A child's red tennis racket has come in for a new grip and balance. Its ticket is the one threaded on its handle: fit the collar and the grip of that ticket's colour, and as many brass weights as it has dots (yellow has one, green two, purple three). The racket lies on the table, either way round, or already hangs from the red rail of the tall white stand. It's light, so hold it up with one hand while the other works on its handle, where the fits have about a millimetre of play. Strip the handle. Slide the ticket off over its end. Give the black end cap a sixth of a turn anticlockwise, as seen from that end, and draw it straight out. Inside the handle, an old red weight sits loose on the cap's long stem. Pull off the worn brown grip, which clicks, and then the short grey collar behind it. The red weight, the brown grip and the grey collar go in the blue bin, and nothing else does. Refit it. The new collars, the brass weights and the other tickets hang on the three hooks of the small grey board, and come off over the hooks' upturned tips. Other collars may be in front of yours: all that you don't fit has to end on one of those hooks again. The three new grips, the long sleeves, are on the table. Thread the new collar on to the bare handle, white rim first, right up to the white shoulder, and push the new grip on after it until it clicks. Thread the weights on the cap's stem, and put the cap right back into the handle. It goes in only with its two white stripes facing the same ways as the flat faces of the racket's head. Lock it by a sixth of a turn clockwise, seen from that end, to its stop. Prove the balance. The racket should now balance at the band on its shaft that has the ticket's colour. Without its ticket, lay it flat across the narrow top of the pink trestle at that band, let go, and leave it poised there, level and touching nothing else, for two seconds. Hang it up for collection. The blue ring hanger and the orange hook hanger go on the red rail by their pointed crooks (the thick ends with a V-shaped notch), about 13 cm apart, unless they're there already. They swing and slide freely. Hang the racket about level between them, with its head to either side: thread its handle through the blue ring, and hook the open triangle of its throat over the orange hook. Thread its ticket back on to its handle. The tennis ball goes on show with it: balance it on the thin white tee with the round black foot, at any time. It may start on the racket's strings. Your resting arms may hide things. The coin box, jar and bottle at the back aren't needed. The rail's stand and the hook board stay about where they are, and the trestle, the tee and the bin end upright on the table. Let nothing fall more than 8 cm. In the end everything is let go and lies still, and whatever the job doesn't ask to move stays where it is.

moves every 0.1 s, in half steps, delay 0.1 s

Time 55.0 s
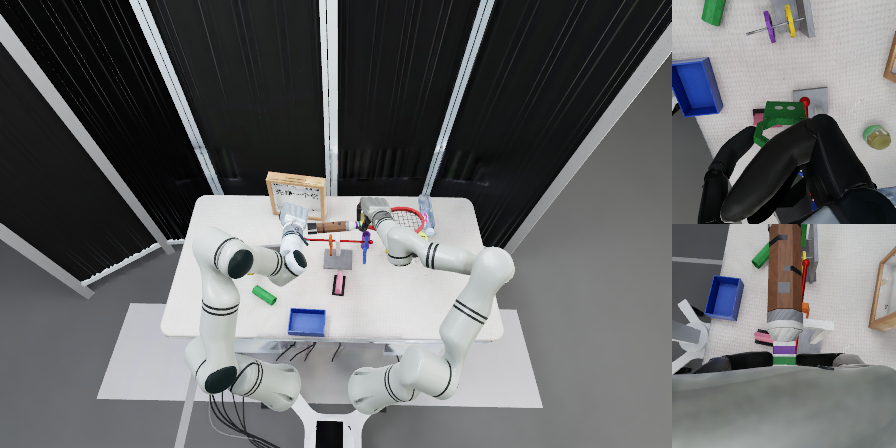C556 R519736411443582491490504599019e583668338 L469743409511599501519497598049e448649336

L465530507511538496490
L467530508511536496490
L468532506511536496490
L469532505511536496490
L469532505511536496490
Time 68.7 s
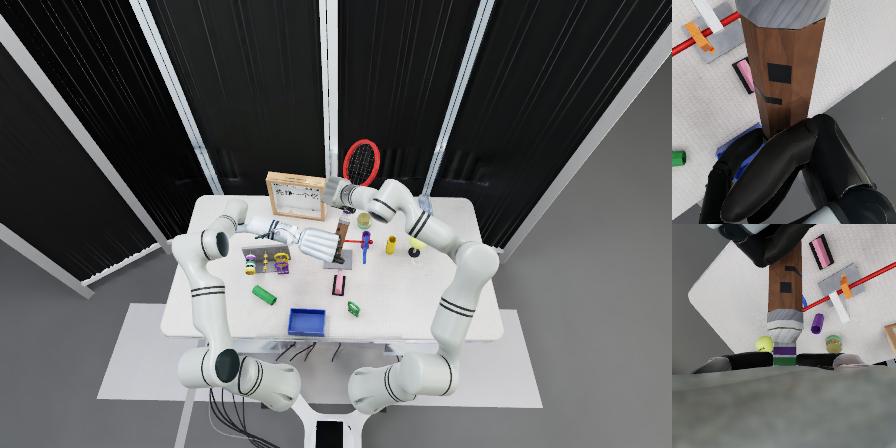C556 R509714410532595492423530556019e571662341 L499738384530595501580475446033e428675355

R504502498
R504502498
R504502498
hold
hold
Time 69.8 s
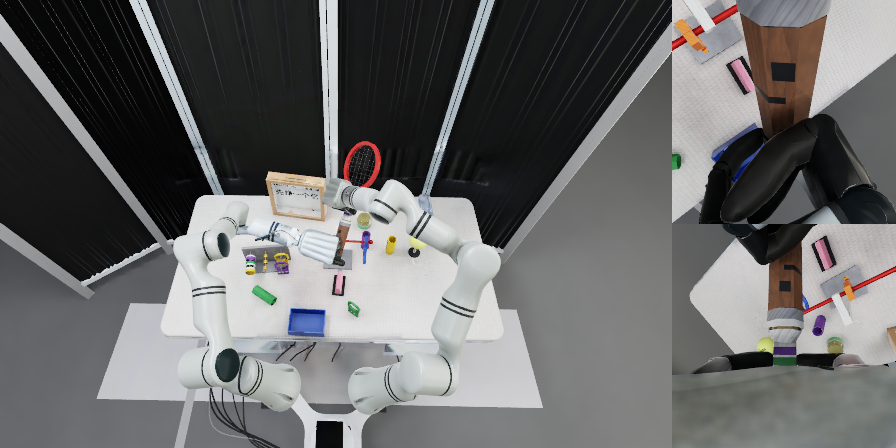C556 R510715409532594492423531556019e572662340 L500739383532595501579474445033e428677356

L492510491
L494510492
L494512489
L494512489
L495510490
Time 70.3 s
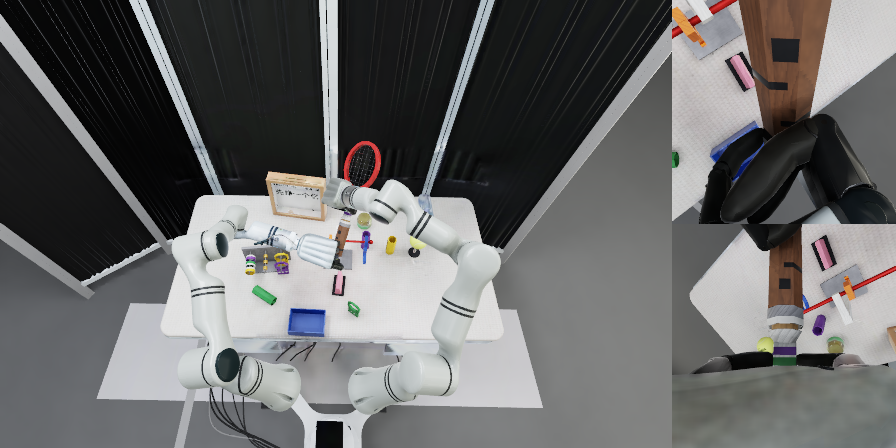C556 R510715409532594492423531556019e572662340 L499741381531595501579474445033e427677356

L494510489
L494510489
L495510490
L494510489
L495508490
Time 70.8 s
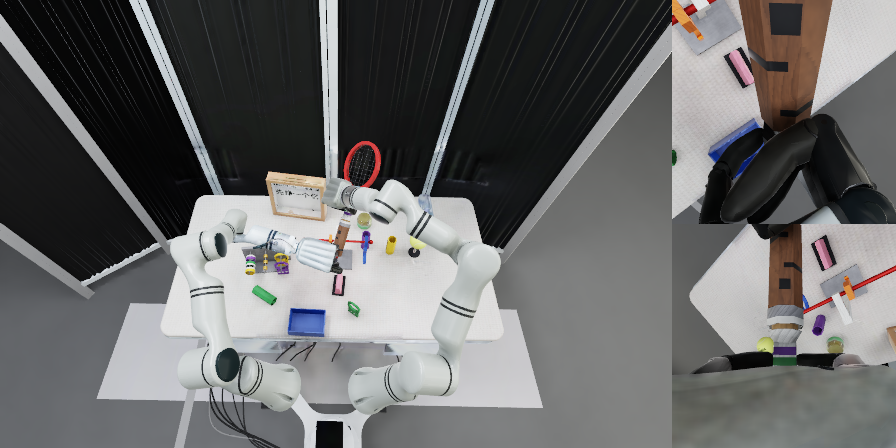C556 R510715409532594492423531556019e572662340 L498743379532595501579474445033e427677356

L495510490
L495510488
L494510489
L495510490
L495510488
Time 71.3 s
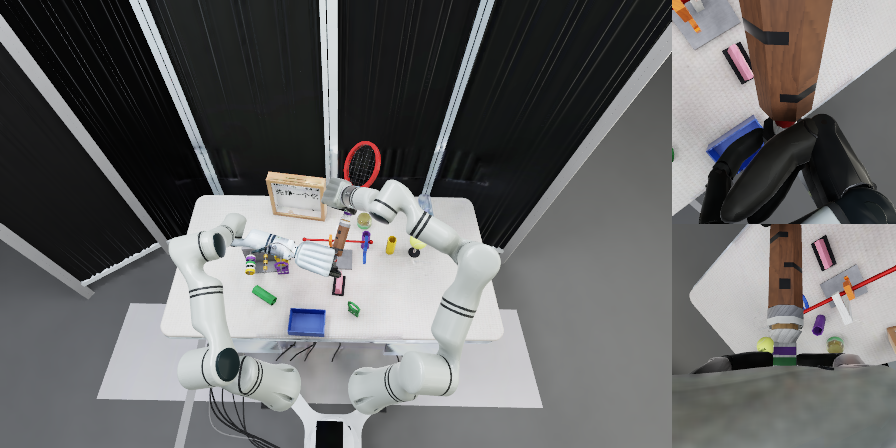C556 R510715409532594492423531556019e572662340 L497745377531595501579474445033e426677355

L495510488
L495510490
L494510489
L494510489
L494510489
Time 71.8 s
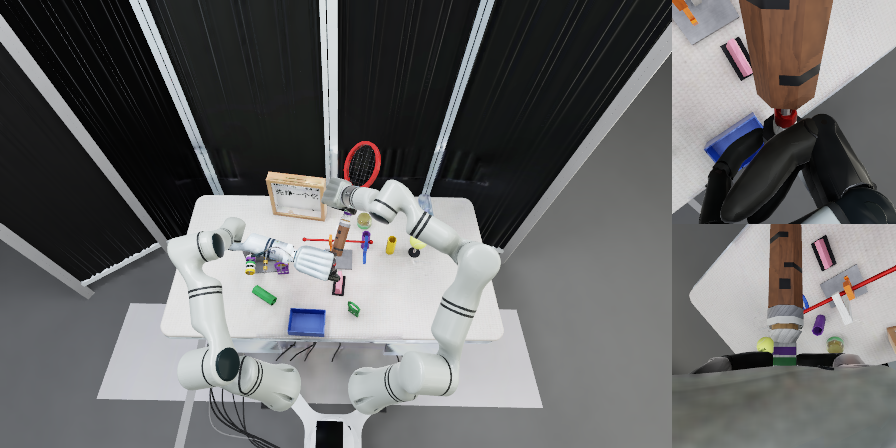C556 R510715409532594492423531556019e572662340 L496747374531595501579474445033e425677355

L495510488
L496508489
L497504495
L497502497
L498502496
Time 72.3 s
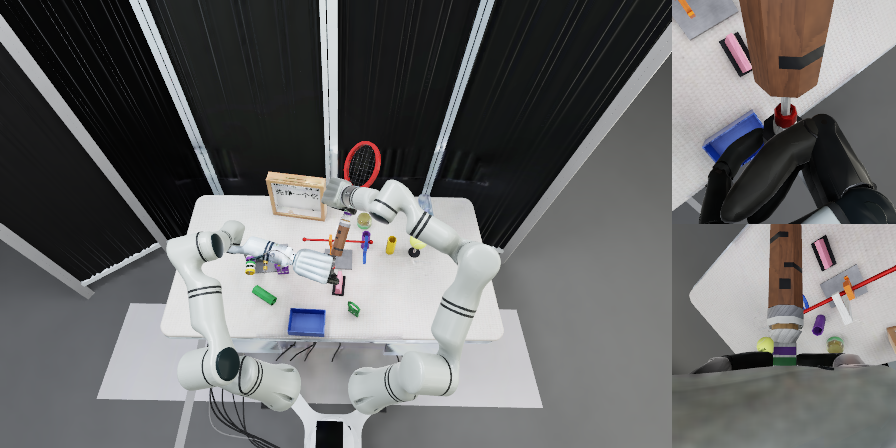C556 R510715409532594492423531556019e572662340 L496748373531595501580474445033e424677355

L498502496
hold
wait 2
L490524484493494496490
L479546469486488495490
L481546467483488498490
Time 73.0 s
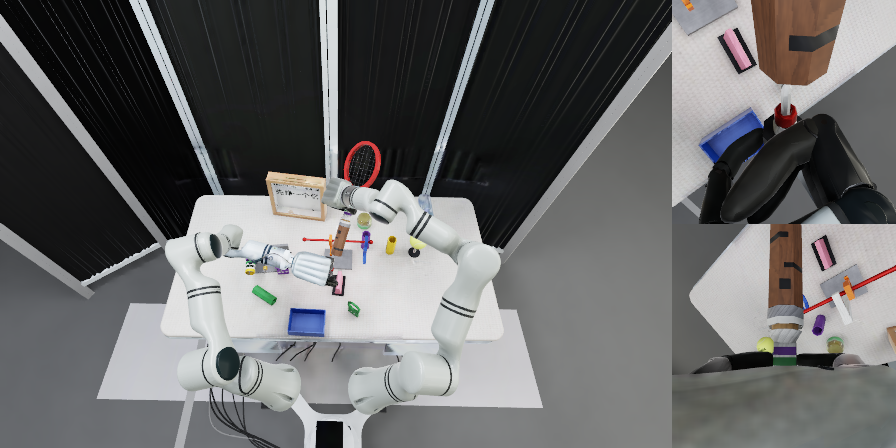C556 R510715409532594492423531556019e572662340 L494751371533594499581472448033e423679355

R503506503498508509490 L481546470483486498490
R506514502497516516490 L478552467480482496490
R510516501499516513490 L478552467480484496490
R510516501499516513490 L481550467480484496490
R510516504497518516490 L479554466478480494490
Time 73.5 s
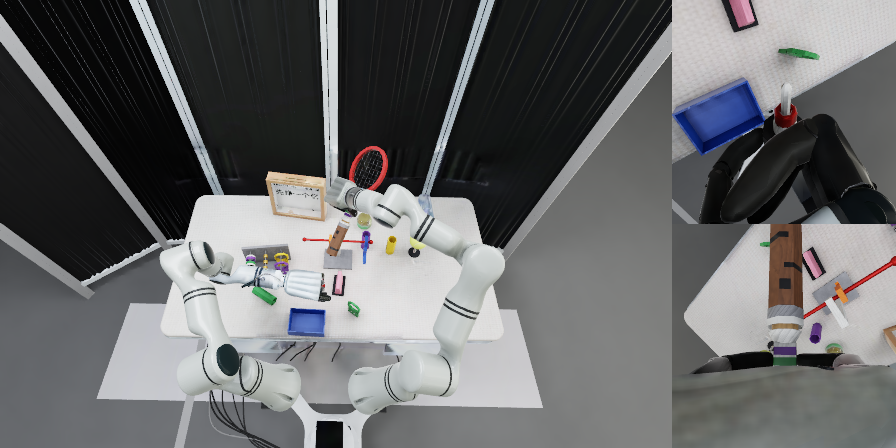C556 R510717409521597487427524564019e575663339 L488764363536593489585462464033e416689355

R510514504497516513490 L481550467480482496490
R509514502499518513490 L481550467480484496490
R509516502500520516490 L479554466478482494490
R513516503498516511490 L479550469481484494490
R511516502498516511490 L479548469481484494490
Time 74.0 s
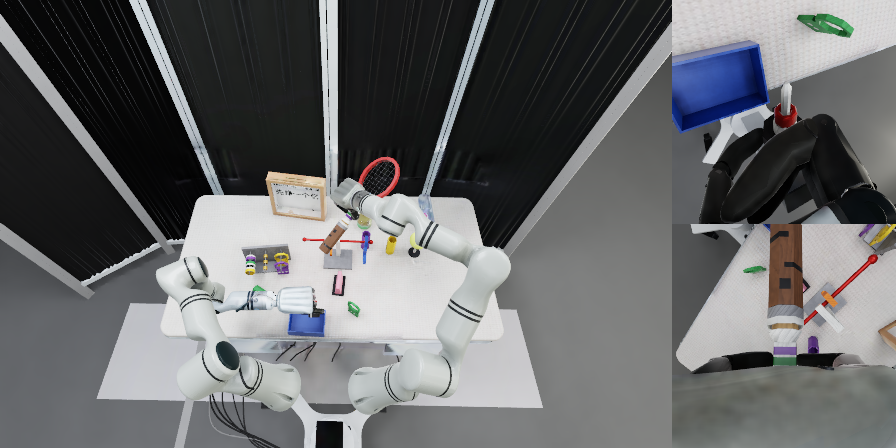C556 R512721410503598482436515575019e578662337 L483777354542588479588454486033e408704352

R508518499497518516490 L478552467480482496490
R511516502499516513490 L479548469481484497490
R511516502499516513490 L481548470481484494490
R509516502498518514490 L479554469480482493490
R511516502498516511490 L482550469481484494490
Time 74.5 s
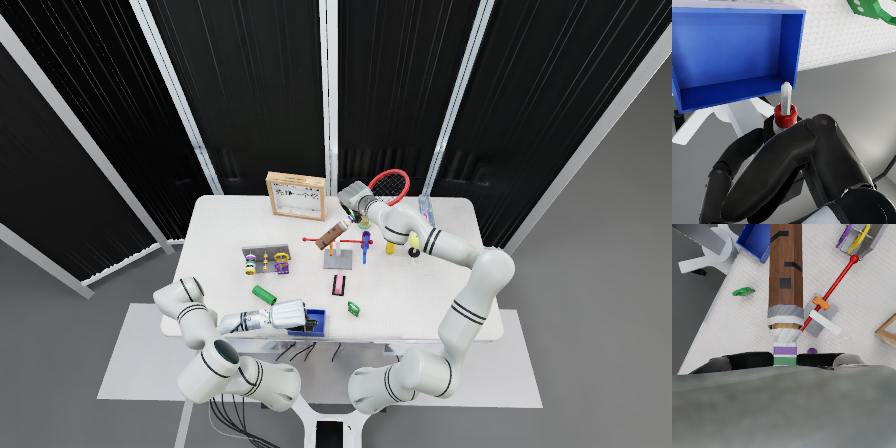C556 R513724410485597481448509585019e580663336 L477790347549582472587450507033e403719345

R511518502498518514490 L485538474477486493490
R513522501497524519490 L486532480473486492490
R511518502498514509490 L492522488483492496490
R510518501496514510490 L498506499480498493490
R507520501496524520490 L500496506467500489490
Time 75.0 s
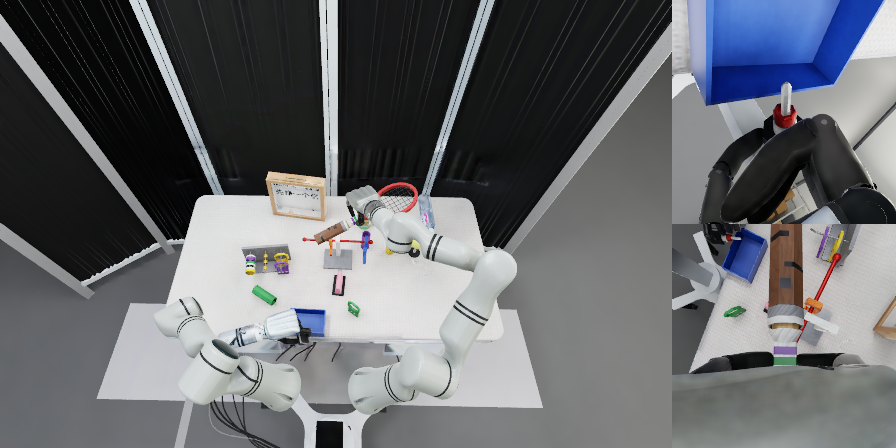C556 R515728410468593482462504593019e583665336 L473799341557572461582450526033e401730337

R513526501496526520490 L499496507468500491490
R513522501498520517490 L500496506474500490490
R510516501498514511490 L500498506481500494490
R507514501498514509490 L502498504483500496490
R504514498497516513490 L502498504481500494490
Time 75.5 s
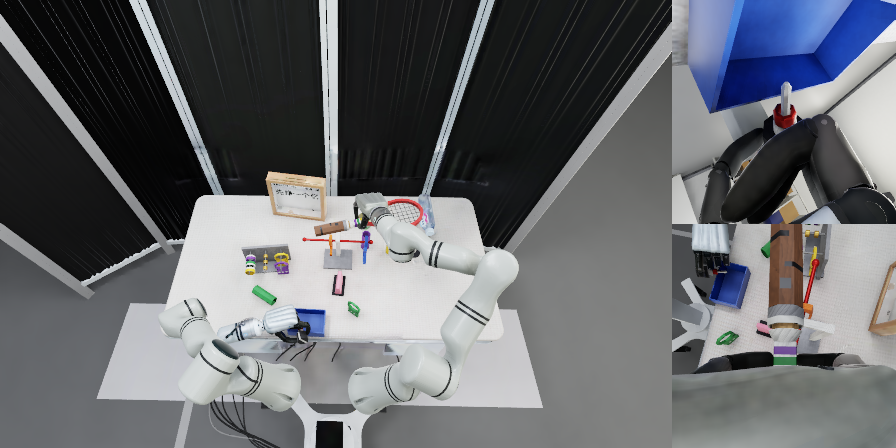C556 R518733411449585488481502598019e585669337 L473798343562556444579452539033e403732337

R507518498497516513490 L500498506481500494490
R506514500498510509490 L500498503486500495490
R503506500 L500498503480500493490
L502496504470500489490
L502500504484500494490
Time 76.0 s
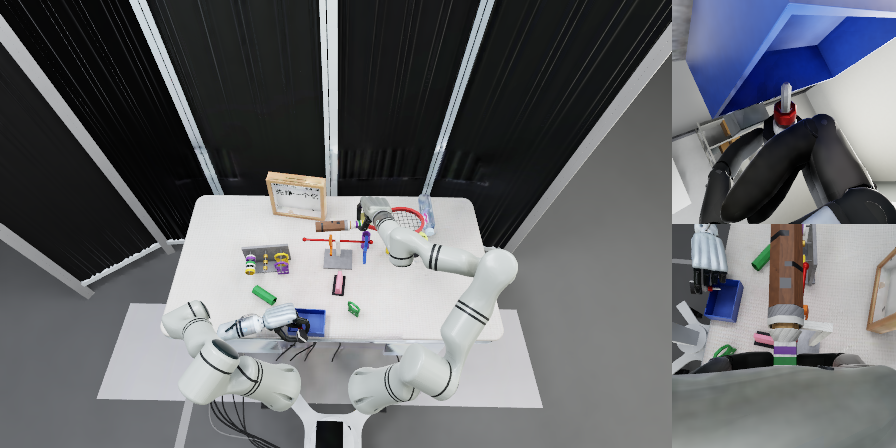C556 R519735411442581491490503599019e586671338 L473797343564539434576457549033e404734337

hold
hold
hold
hold
hold
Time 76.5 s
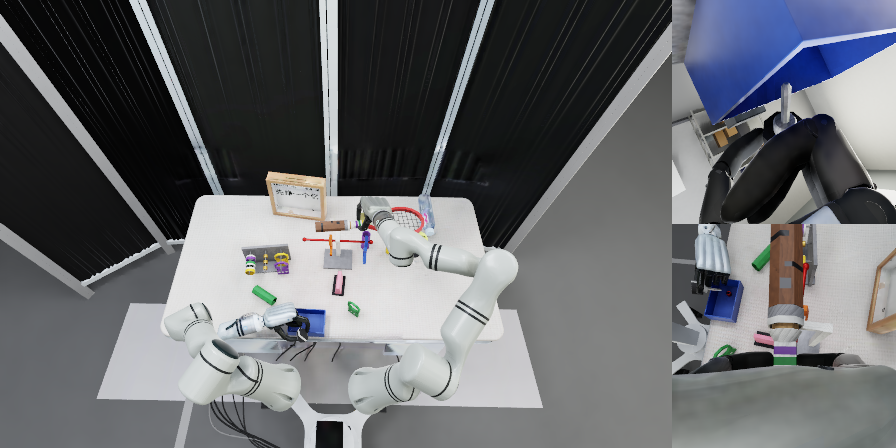C556 R519735411442581491489503599019e586671338 L473797344565536433575457550033e405734336

hold
L495472503502498504490
L490446505505498507490
L474460515514494515490
L463490521521490524490
L459504520522490527490
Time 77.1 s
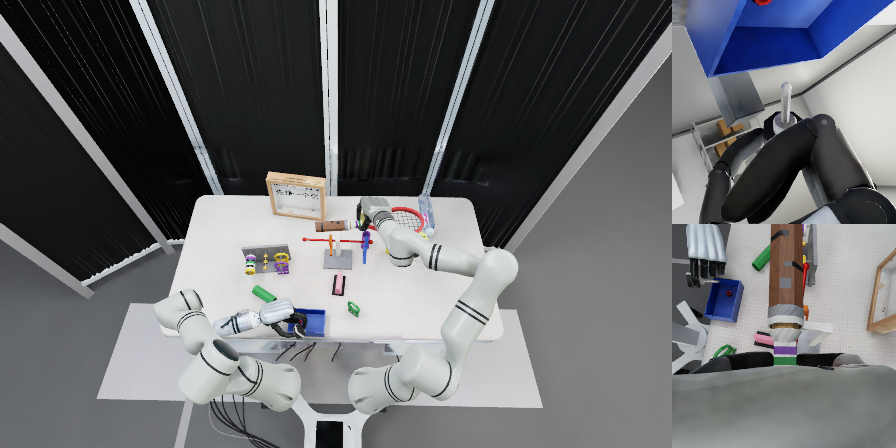C556 R519735411442581491489503599019e586671338 L470791345564546439577459549033e401724341

L460506521523490525490
L462506520523490525490
L462506520523490525490
L460506518523490525490
L460506518522488527490
